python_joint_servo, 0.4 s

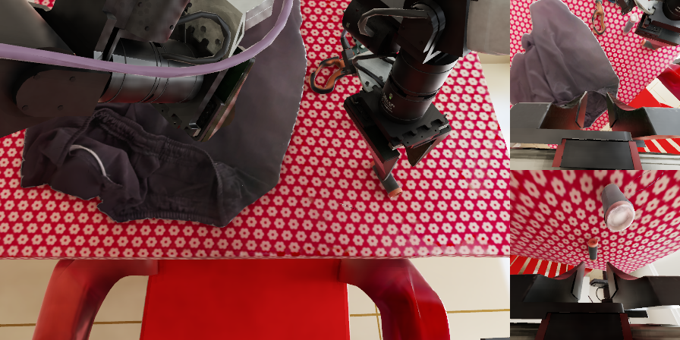R joints 34 117 88 -65 0 12, 270 -208 51, -6 -4 -100, 38 -92 1, 45. L joints -50 103 84 -26 -1 -1, 307 37 154, 45 -53 -72, -76 -65 0, 40. Camera 44 7 552, 40 -3 -92, -4 -100 2
right.servo_j([0.593, 2.039, 1.532, -1.132, -0.007, 0.203])
right.gripper.move(0.045)
left.servo_j([-0.871, 1.805, 1.460, -0.462, -0.009, -0.010])
left.gripper.move(0.040)

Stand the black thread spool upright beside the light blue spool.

right.servo_j([0.605, 2.036, 1.460, -1.031, -0.003, 0.233])
right.gripper.move(0.046)
